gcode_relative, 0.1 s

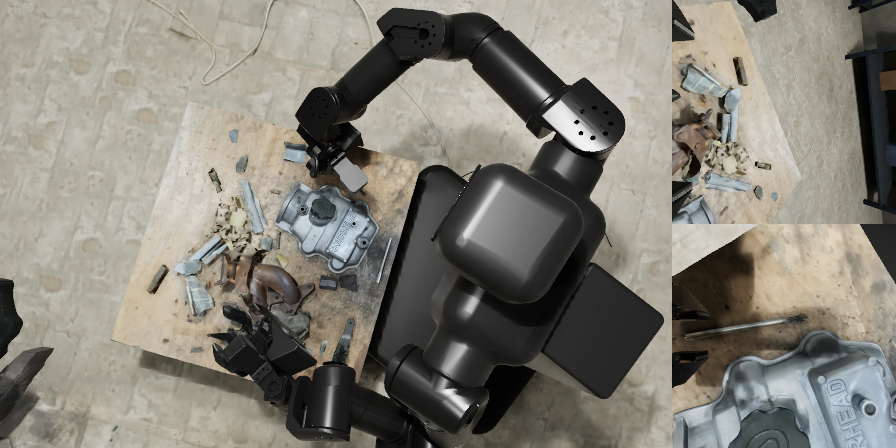R 375 -77 54, -14 3 -99, 31 95 -1, 25. L 356 341 273, 78 -19 -59, -25 -97 -2, 105. Camera 224 165 1472, 5 -9 -100, -86 -52 0

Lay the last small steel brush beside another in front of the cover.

T1 G91 G1 X-0.6 Y0.1 Z-0.4 A0.1 B-0.1 C0.4 S24.2
